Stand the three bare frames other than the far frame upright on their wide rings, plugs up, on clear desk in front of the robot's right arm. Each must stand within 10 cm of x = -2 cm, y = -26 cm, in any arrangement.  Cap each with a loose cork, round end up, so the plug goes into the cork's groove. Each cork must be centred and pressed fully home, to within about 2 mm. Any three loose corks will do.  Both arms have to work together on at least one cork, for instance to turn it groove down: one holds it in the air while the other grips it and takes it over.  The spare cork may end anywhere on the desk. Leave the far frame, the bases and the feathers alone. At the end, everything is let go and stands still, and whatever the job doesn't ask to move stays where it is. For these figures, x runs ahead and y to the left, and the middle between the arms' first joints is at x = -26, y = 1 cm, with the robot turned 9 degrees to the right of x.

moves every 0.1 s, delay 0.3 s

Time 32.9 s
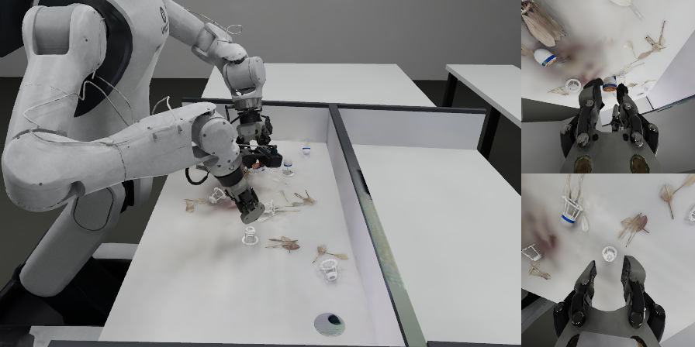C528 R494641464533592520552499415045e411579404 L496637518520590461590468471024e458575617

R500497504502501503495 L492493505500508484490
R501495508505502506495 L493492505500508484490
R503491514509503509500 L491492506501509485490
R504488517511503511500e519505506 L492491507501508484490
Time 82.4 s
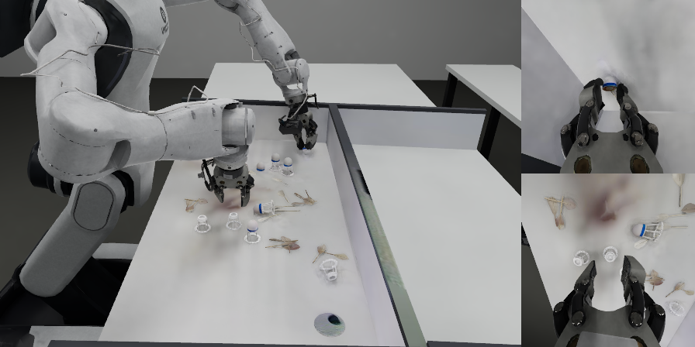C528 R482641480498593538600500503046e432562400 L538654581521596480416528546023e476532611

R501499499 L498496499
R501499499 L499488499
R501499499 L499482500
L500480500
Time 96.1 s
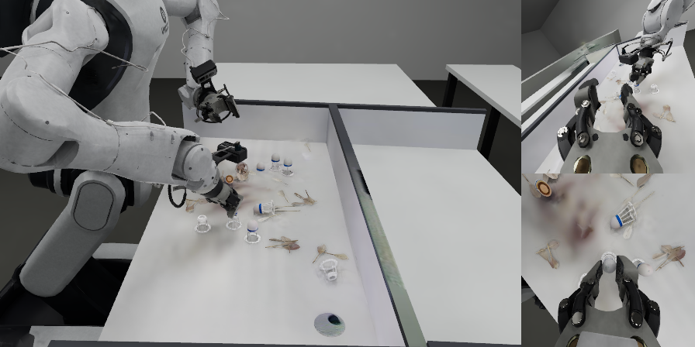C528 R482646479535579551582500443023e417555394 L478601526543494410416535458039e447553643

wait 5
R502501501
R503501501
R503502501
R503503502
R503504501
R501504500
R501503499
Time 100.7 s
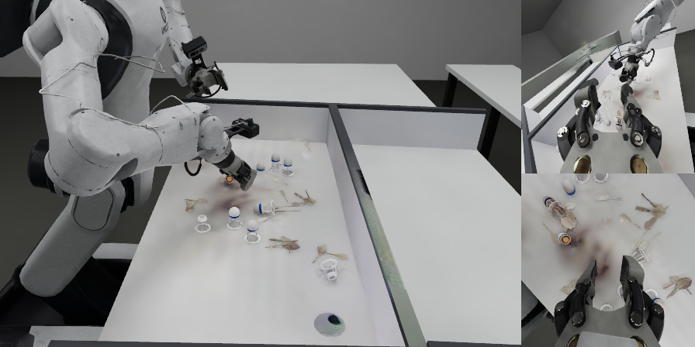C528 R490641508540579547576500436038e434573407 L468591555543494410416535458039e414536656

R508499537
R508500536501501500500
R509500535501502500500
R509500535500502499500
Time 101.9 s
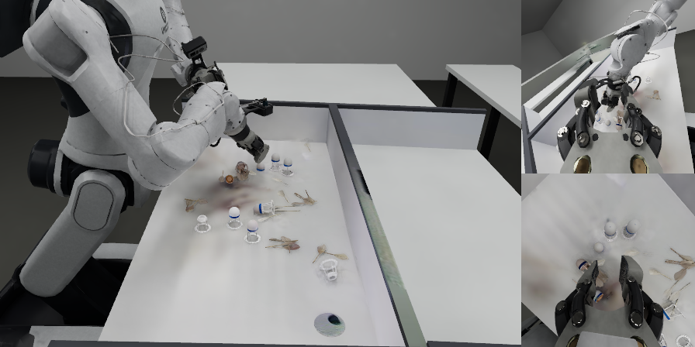C528 R499643546544579543571499429038e452591442 L468591555543494410416535458039e414536656

R502501509
R502502507500501500500
R503503506
R502503507500502500500
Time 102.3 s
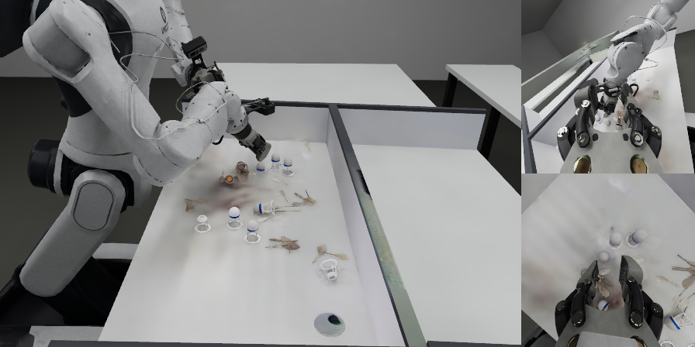C528 R500644552544579543570500428038e453592449 L468591555543494410416535458039e414536656

R502503506
R501503506
R501502505
R500502503
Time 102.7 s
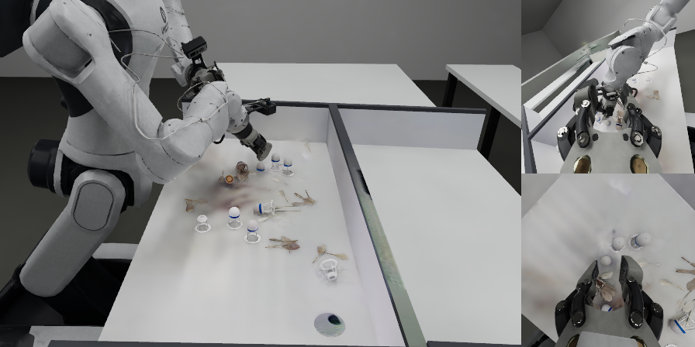C528 R501645555545579542568500427038e453593451 L468591555543494410416535458039e414536656

R501503501
R501502500
Re496504501
Re496504501
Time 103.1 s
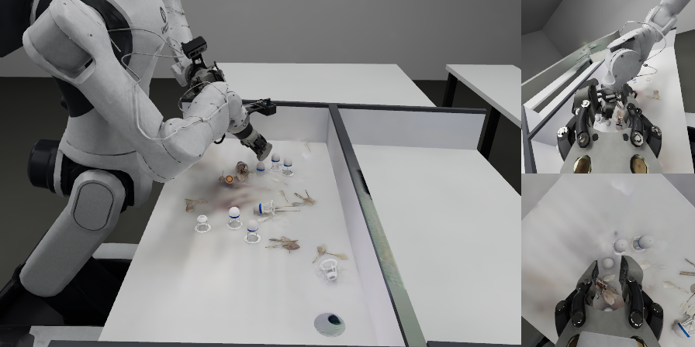C528 R501646556545579542568500426038e453593453 L468591555543494410416535458039e414536656

hold
hold
hold
hold
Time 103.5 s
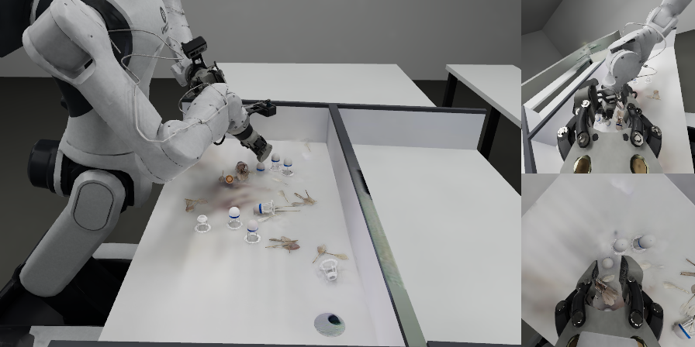C528 R501646556545579541568500427037e452594453 L468591555543494410416535458039e414536656

hold
R499507501
R499514501
R498517500
R497515500
R498512500
R498509500
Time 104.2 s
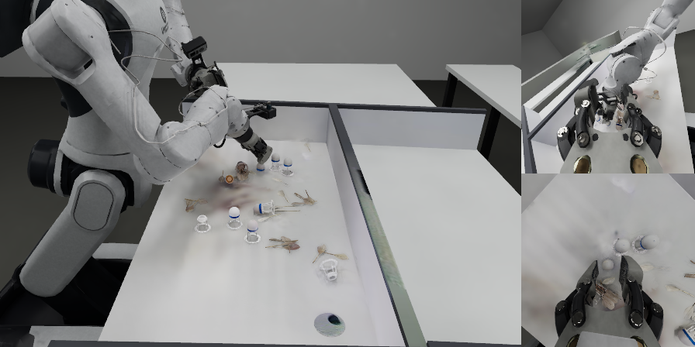C528 R501650556545579542568500427037e451595454 L468591555543494410416535458039e414536656

R499507500
R499507500
R499508499
R499506499
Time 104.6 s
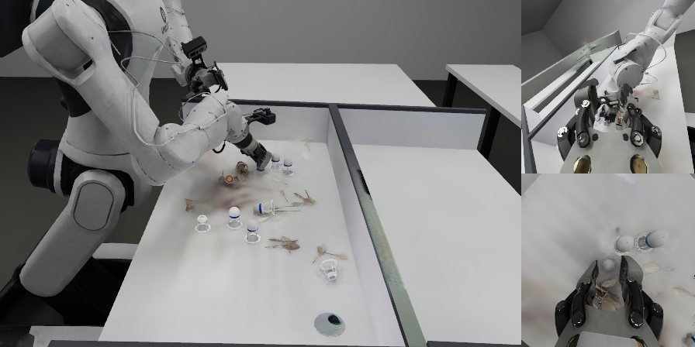C528 R501653556545579542568500427037e449596454 L468591555543494410416535458039e414536656

R499505500
R499505500
R499504500
R499503500
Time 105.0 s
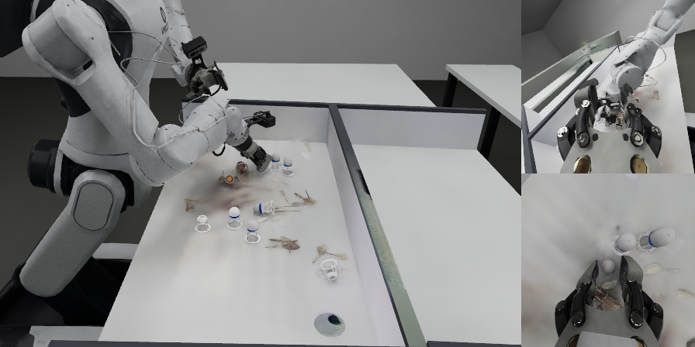C528 R501655556545579542568500427037e449597455 L468591555543494410416535458039e414536656

R499502500500501500463
R499501500500501500462
R499501500500500500477
R499501499500500500477
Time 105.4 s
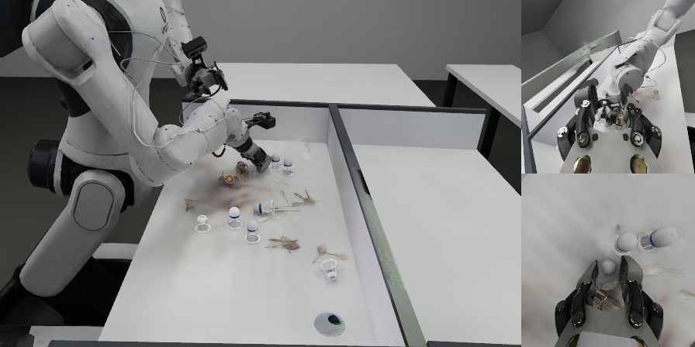C528 R501656556546579542567500426024e449597455 L468591555543494410416535458039e414536656

R499501499500500500477
hold
R500501498
R500501498
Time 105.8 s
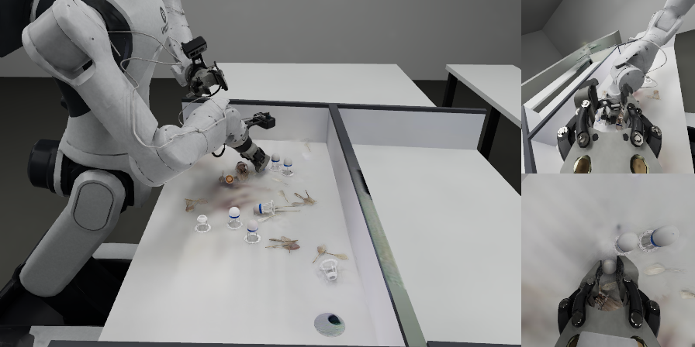C528 R500656557546578542567500426024e448597455 L468591555543494410416535458039e414536656

hold
R500502499
R500502499
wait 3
R500498499
R500496499
R501489500
R501484500
R499475493500498499490
R496468486500497499490
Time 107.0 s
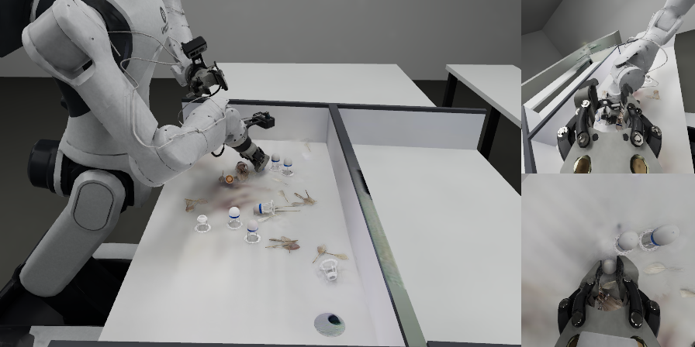C528 R500655556545579541567500426024e449596454 L468591555543494410416535458039e414536656

R494472477500496499490
R490478473500495499490
R493487478500496500490
R492493478500496500490
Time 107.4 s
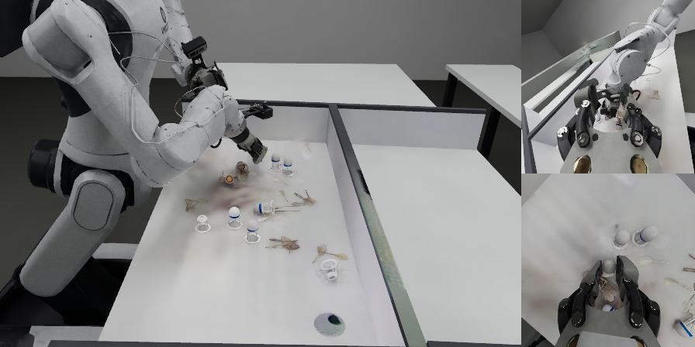C528 R497645551544579543571500429024e450594448 L468591555543494410416535458039e414536656

R488496472500496500490
R485499466500496500490e480496465
R485499466500496500490e477495466
R485499466500497500490
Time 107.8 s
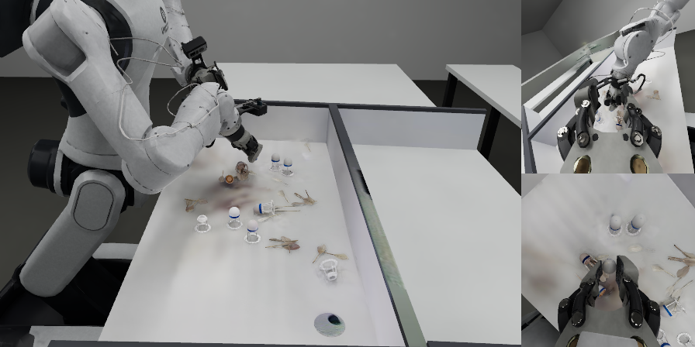C528 R493641541541579546575499434024e447591435 L468591555543494410416535458039e414536656

R485498467500497500490
R485499467500496500490
R485499466500496500490
R485499465500496500490
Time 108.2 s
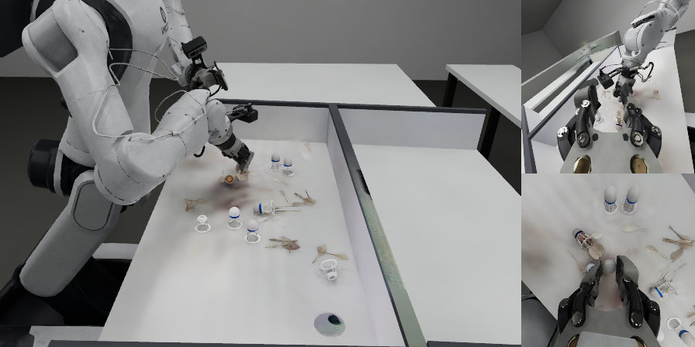C528 R486641526538579549579499439024e438586420 L468591555543494410416535458039e414536656

R485498466500496500490
R486499466499496500490
R485499466499496500490
R485499465500496500490
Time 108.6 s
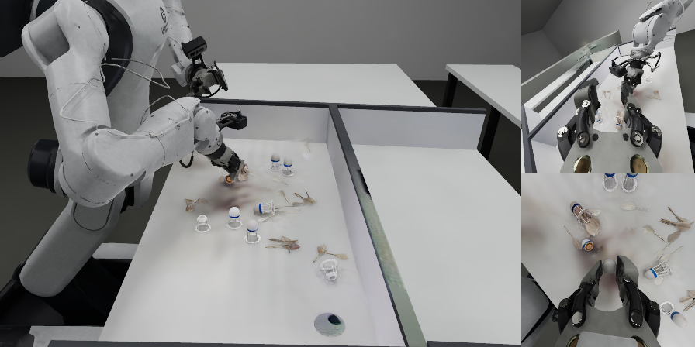C528 R480641514535578551583500444024e431578409 L468591555543494410416535458039e414536656

R485499465500496501490
R486499465499497501490
R486499466499497500490
R485499466499496500490
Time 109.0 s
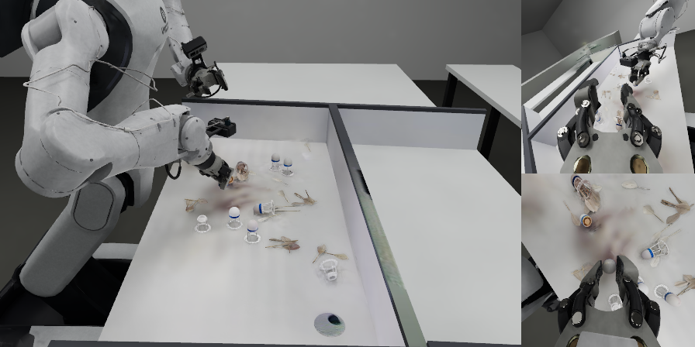C528 R473640499531578554587500450024e420564398 L468591555543494410416535458039e414536656

R485500467499496500490
R491501478
R492504482499498500490
R491505483500496500490
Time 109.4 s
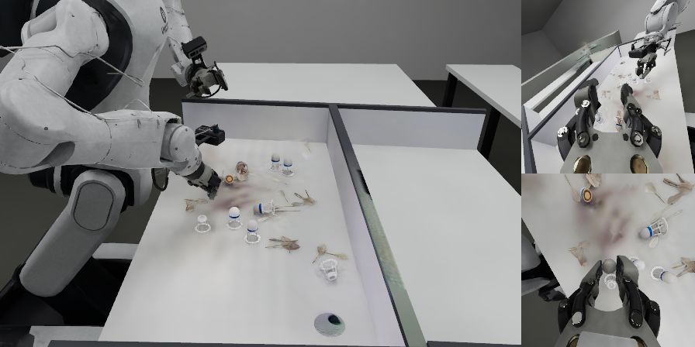C528 R468640486528578555589499455024e413553393 L468591555543494410416535458039e414536656

R492506481499497501490
R494505486499498500490
R496505490500498500490
R496506492
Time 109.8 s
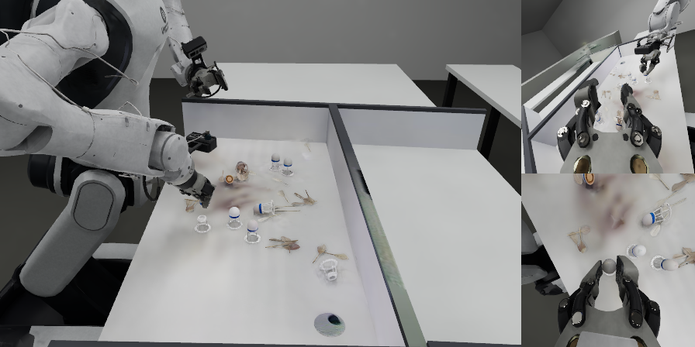C528 R465641480526579556591500459024e410547392 L468591555543494410416535458039e414536656

R498506493499499500490
R497506494
R497505495500499500490
R498506497
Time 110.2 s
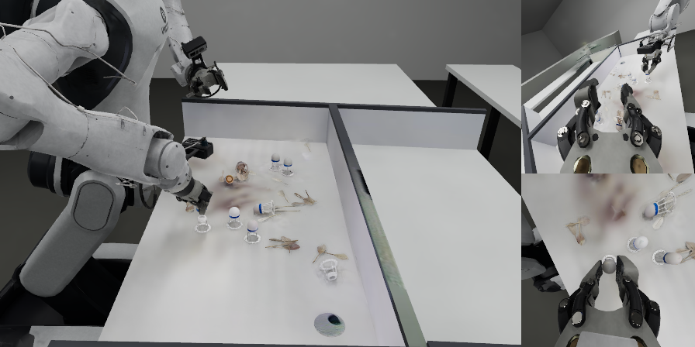C528 R464643477525579557592499461024e409545392 L468591555543494410416535458039e414536656

R500506499
R500504502
R500502502
hold
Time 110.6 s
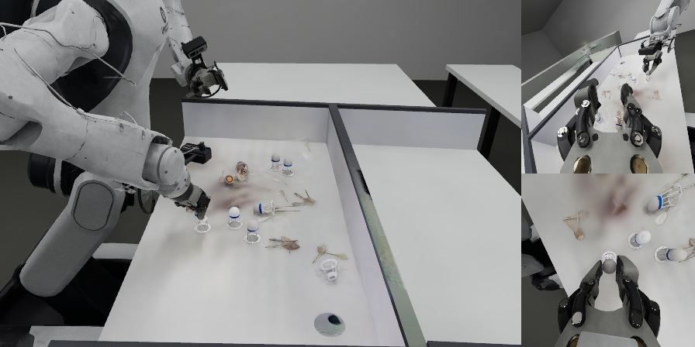C528 R463645476524579557592499461024e409545392 L468591555543494410416535458039e414536656

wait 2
R501501503
R503502505
R503502505
R503501505
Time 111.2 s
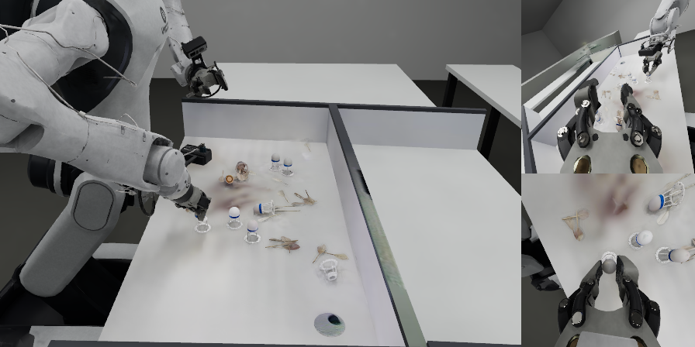C528 R463646477524579557592499461024e409546392 L468591555543494410416535458039e414536656

R502502503
R502502501
R501503500
R500503501
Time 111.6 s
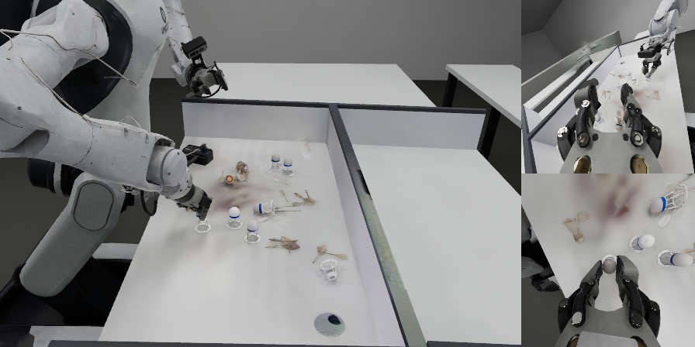C528 R464647478524579557592499461024e410548392 L468591555543494410416535458039e414536656

R500503501
R500503500
R500503500
R500503500
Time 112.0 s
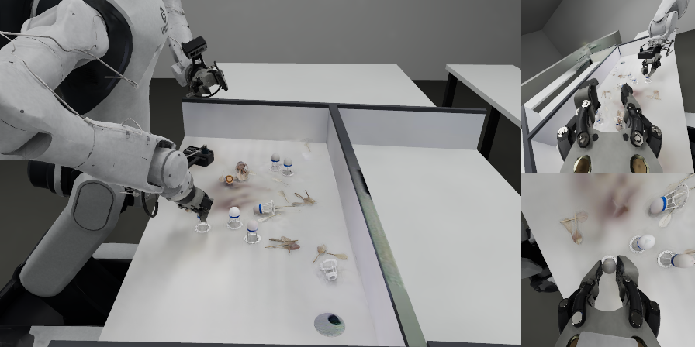C528 R464648478524579557592499461024e411549392 L468591555543494410416535458039e414536656

R500504500
R500503500
R500503500
R500503500
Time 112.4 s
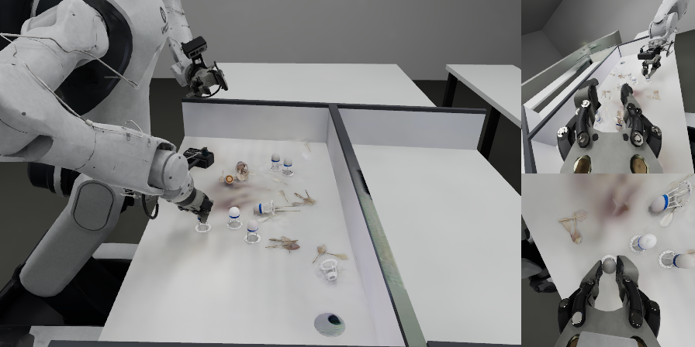C528 R464649478524579557592499461024e411550392 L468591555543494410416535458039e414536656

R499504500
R500500500
R500500500500500500490
hold
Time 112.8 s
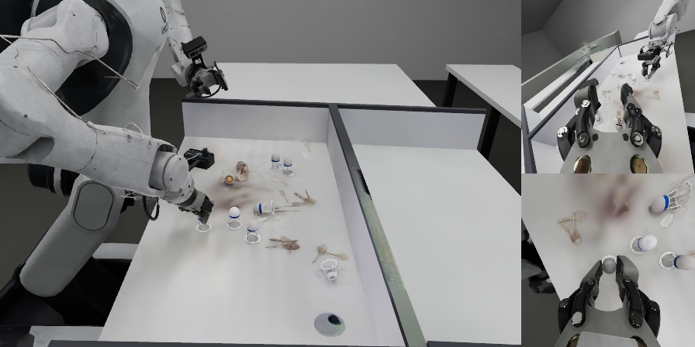C528 R465650479525578557592499462024e411551392 L468591555543494410416535458039e414536656

hold
R500500499500500500521
R500500499500500500521
R500500499500500500517
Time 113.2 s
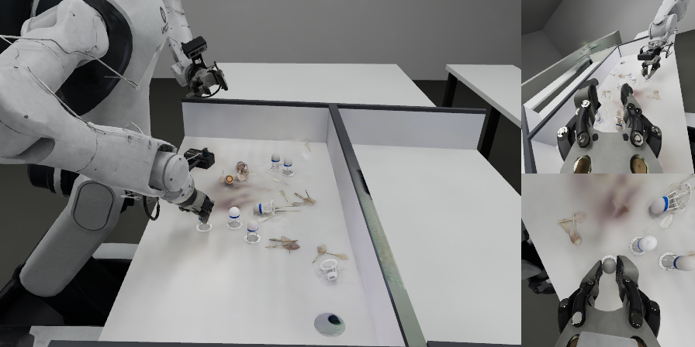C528 R465650479525578557592499461024e411551392 L468591555543494410416535458039e414536656

hold
R499499499
R499498499
R499493500
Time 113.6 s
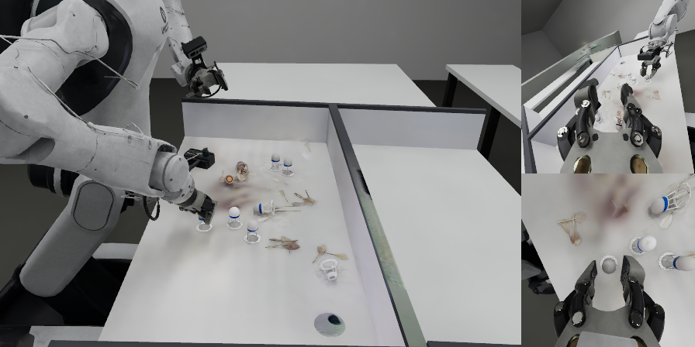C528 R465650479525578558592499461043e411551392 L468591555543494410416535458039e414536656

R500489500
R503482493503500498500
R504477486507500497500
R505481475511500495500
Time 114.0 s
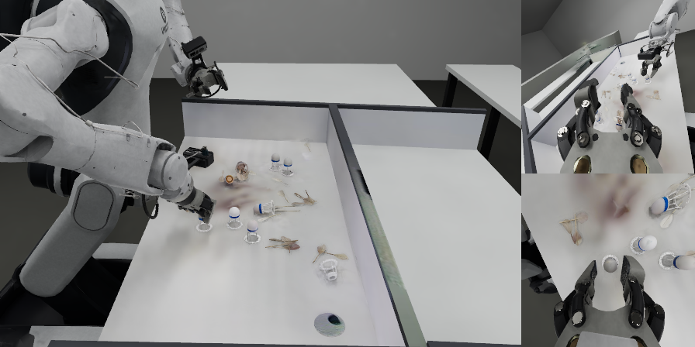C528 R464648479525578558592499461043e410548392 L468591555543494410416535458039e414536656

R506486468514501493500
R504496460512501495500
R503501461510501497500
R504503466509501497500
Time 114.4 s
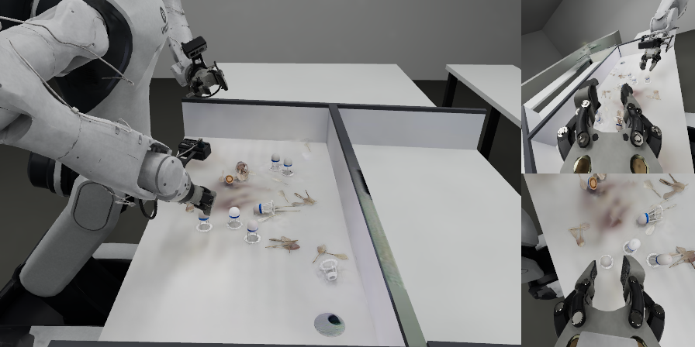C528 R466638472530564571592499462043e406541391 L468591555543494410416535458039e414536656

R502503479505501498500
R502503485505500498500
R502500487508500497500
R502502484507501497500
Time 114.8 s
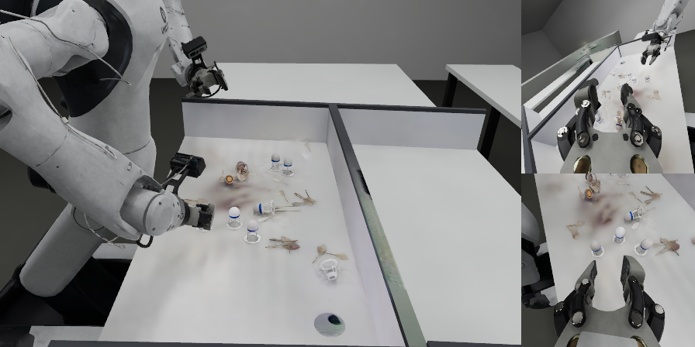C528 R468639460533553578592500461043e405539391 L468591555543494410416535458039e414536656

R501502488505500498500
R501502491504500499500
R501500493504500499500
R500501493503500499500
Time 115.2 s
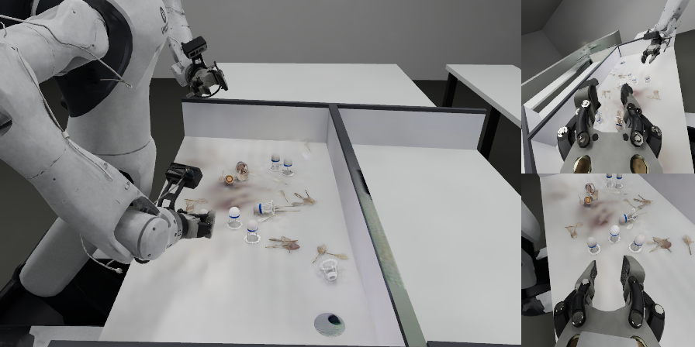C528 R469638454535542584592499461043e407542391 L468591555543494410416535458039e414536656

R501501494503500499500
R501501494503500499500
R501500494503500499500
R500500496
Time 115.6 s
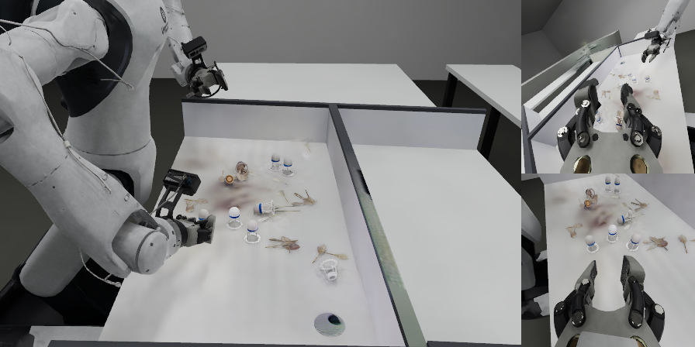C528 R469638452536538585592500461043e407544391 L468591555543494410416535458039e414536656

hold
hold
hold
hold
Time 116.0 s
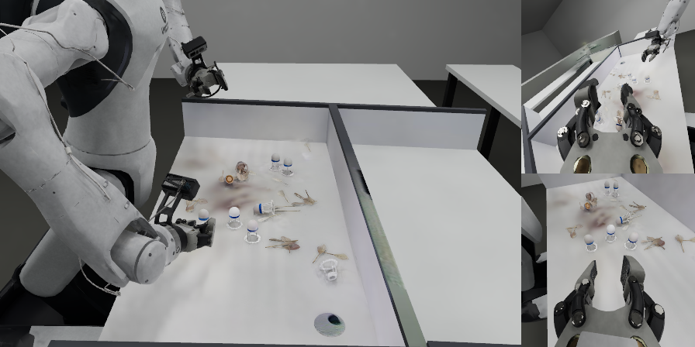C528 R469638450537535586592500461043e408545392 L468591555543494410416535458039e414536656

hold
hold
hold
hold
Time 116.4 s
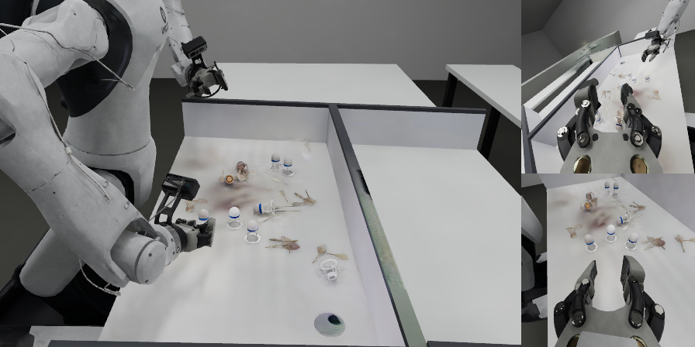C528 R469638450536535586592500461043e408545392 L468591555543494410416535458039e414536656

hold
hold
hold
hold
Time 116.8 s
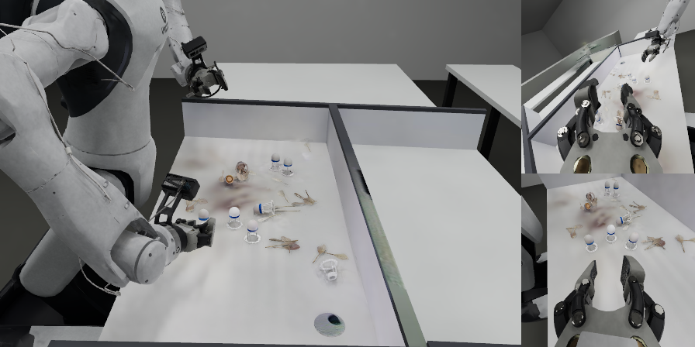C528 R469638450536535586592500461043e408545392 L468591555543494410416535458039e414536656

hold
hold
hold
hold
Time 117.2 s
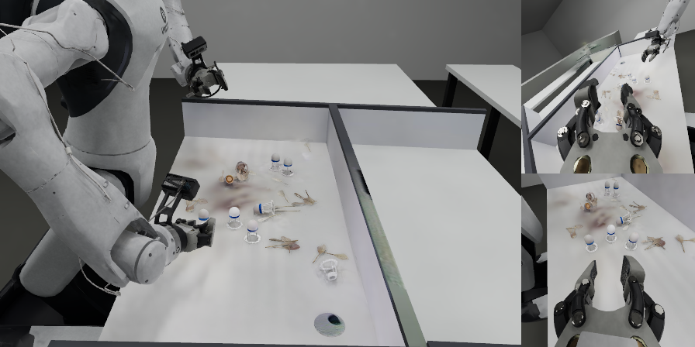C528 R469638450536535586592500461043e408545392 L468591555543494410416535458039e414536656

done
